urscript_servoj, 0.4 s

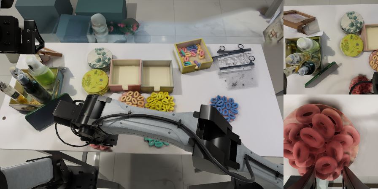R joints 76 147 134 -70 -1 81, 124 197 39, 1 12 -99, -9 -99 -12, 32. L joints 13 76 98 -84 7 12, 273 352 325, 49 -1 -87, -1 -100 0, 98. Camera -23 52 679, 43 4 -90, 3 -100 -2
servoj([1.3237, 2.5644, 2.3404, -1.2291, -0.0173, 1.4167]) # right
rq_move(172) # right
servoj([0.2266, 1.3293, 1.7160, -1.4598, 0.1186, 0.2054]) # left
rq_move(0) # left

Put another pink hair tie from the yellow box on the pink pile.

servoj([1.3250, 2.5635, 2.3479, -1.2332, -0.0010, 1.4173]) # right
rq_move(175) # right
